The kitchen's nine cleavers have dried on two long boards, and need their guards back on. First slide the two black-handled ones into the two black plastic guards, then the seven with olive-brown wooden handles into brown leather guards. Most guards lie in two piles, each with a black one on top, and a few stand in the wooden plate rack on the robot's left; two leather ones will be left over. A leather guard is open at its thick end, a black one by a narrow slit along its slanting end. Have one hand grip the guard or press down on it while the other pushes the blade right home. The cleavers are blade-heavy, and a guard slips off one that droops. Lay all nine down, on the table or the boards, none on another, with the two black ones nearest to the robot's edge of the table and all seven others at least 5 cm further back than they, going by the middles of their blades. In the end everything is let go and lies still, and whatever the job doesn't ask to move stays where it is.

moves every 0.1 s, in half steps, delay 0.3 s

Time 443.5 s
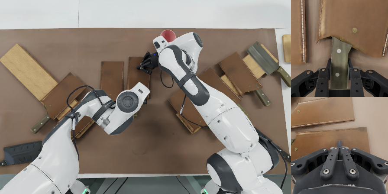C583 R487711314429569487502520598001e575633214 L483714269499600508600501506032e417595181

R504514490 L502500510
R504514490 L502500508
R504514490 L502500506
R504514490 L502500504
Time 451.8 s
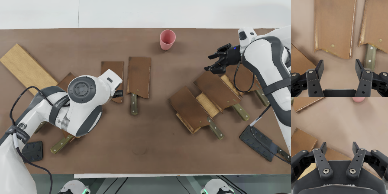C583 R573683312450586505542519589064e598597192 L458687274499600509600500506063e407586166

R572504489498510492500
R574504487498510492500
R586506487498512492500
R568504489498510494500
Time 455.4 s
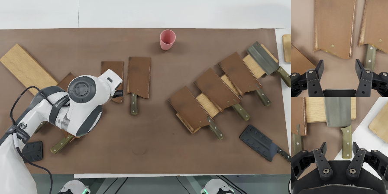C583 R679688301489599513582502557064e617602196 L458687275499600509600500506063e407586166

R514534524498500494500
R514528522500500494500
R512524522
R508524522
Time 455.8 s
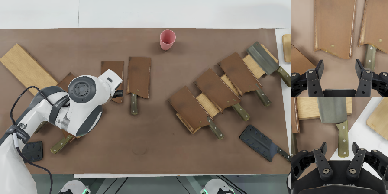C583 R681692302490599512583502556064e618604198 L458687275499600509600500506063e407586166

R506526520
R504526520
R502522520
R502518520
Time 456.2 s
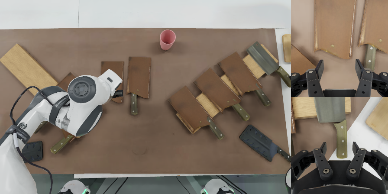C583 R682694302491599511583501555064e618605199 L458687275499600509600500506063e407586166

R500514520
R500512520
R500512520
R500512520
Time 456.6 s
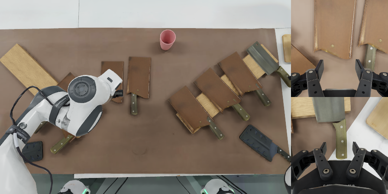C583 R683695302492599511583501555064e618606199 L458687275499600509600500506063e407586166

R498510518
R500506516
R502502510
R504498506
R504496504
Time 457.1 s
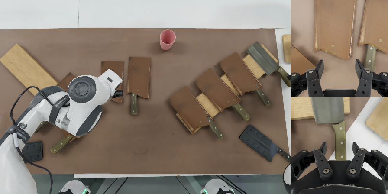C583 R682697304492599512583500556064e618606200 L458687275499600509600500506063e407586166

R502496504
R502496504
hold
hold
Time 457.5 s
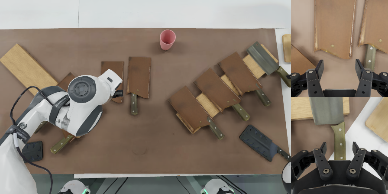C583 R682697304492599512583500556064e618607201 L458687275499600509600500506063e407586166

hold
hold
hold
R498514498
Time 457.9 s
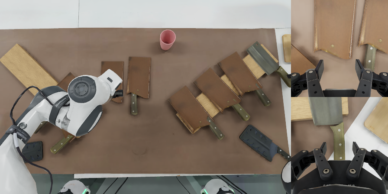C583 R683696305493599512583499555064e618607201 L458687275499600509600500506063e407586166

R496526500
R496536500
R496544502
R498542504
R498538502
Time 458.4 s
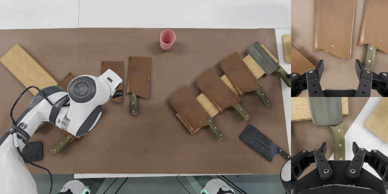C583 R682699305492599511584500555064e618608202 L458687275499600509600500506063e407586166

R496532502
R496526500
R494518500
R494518500
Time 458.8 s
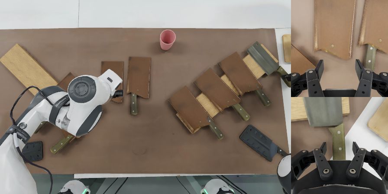C583 R682705306493599511584500555064e618610204 L458687275499600509600500506063e407586166

R492518500
R494516498
R492518498
R492520498
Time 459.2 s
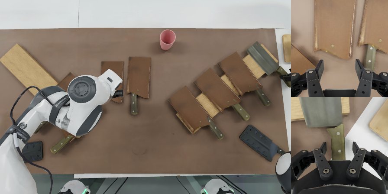C583 R682707306493599511584500555064e618612205 L458687275499600509600500506063e407586166

R492516498
R492512498
R492506496
R492504496
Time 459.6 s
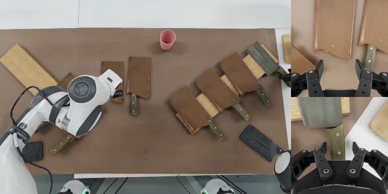C583 R682709306493599511584500555064e618612205 L458687275499600509600500506063e407586166

R492502496
R492502496
R492502496
R492502496
R492500494
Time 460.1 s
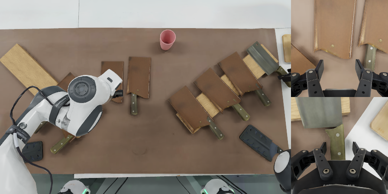C583 R682710306493599511583500555064e618613206 L458687275499600509600500506063e407586166

R494496494
R496492494
R496490494
R496490494
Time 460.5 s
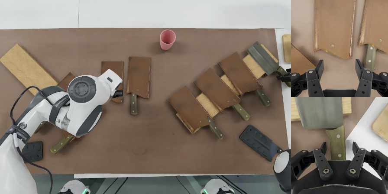C583 R682711307493599511583499556064e618612206 L458687275499600509600500506063e407586166

R496490494
R496490494
R496490494
R496490494
R496492496
R498496496
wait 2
